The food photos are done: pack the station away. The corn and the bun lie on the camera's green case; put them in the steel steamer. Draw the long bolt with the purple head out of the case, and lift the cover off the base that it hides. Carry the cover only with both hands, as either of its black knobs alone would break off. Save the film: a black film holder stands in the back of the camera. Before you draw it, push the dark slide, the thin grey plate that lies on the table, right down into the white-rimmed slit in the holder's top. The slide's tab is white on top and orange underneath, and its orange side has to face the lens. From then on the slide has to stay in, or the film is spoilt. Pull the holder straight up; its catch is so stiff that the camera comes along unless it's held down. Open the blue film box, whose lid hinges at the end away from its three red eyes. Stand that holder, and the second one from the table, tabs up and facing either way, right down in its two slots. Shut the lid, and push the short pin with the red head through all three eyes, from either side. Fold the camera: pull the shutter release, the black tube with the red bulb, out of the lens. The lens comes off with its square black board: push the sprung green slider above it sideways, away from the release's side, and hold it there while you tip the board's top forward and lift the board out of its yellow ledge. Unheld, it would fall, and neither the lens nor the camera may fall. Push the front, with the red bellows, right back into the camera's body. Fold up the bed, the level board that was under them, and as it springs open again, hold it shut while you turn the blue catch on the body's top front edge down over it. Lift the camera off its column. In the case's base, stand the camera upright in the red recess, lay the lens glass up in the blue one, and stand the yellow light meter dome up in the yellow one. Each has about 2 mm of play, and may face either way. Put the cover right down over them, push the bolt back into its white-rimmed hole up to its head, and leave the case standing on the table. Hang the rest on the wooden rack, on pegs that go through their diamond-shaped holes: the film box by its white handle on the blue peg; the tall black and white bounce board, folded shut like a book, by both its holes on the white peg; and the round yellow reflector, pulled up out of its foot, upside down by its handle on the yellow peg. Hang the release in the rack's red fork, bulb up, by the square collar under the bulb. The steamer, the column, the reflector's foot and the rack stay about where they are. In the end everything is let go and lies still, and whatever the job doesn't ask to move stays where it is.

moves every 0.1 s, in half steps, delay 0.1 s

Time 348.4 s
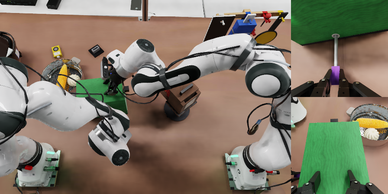C565 R450724361444583493487500599057e593630330 L450770319471581551595528510016e408614300

R533594479492496488500 L509504408500494506490
R533594479492496488500 L510506416500494506490
R533594479492496488500 L508510430500494508490
R533594479492496488500 L506514438500492506490
R533594479492496488500 L504518444500492504490
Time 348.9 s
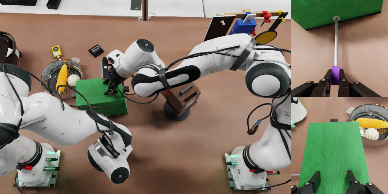C565 R450724361444583493487500599057e593630330 L452768304473581552596527509016e408613295

R533594479492496488500 L503520448500492504490
R533594479492496488500 L501522452500492504490
R533594479492496488500 L499522456498492506490
R533594479492496488500 L499526460500492492490
R533594479492496488500 L499528462501492478490
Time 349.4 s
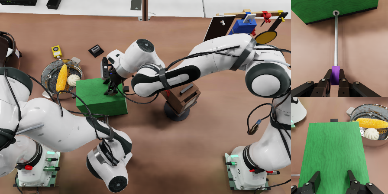C565 R450724361444583493487500599057e593630330 L453767298476581553597523509016e408613293

R533594479492496488500 L497528470501494480490
R533594479492496488500 L493526476503498472490
R533594479492496488500 L495520482505498464490
R533594479492496488500 L498512488503500472490
R533594479492496488500 L496504492502500484490
